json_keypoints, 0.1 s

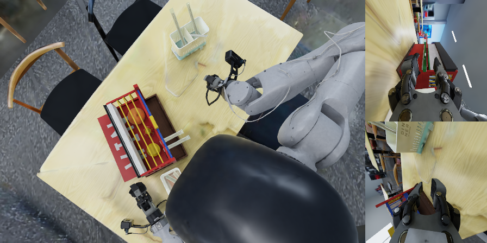R 320 -332 131, 65 -15 -74, -75 -22 -62, 20. L 299 155 98, 95 -30 -1, 1 0 100, 33. Camera 196 -3 1179, 10 -13 -99, -80 -60 0
{"right": {"points": [241.8, -314.4, 219.8, 335.5, -327.3, 143.2, 305.1, -336.3, 118.2]}, "left": {"points": [184.5, 191.2, 99.0, 299.1, 155.0, 124.9, 298.8, 155.3, 71.5]}}

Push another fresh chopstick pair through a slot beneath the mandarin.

{"right": {"points": [238.9, -313.6, 207.6, 338.2, -332.3, 139.8, 309.8, -346.0, 114.1]}, "left": {"points": [184.5, 191.4, 99.0, 299.1, 155.1, 124.4, 298.7, 155.3, 71.8]}}
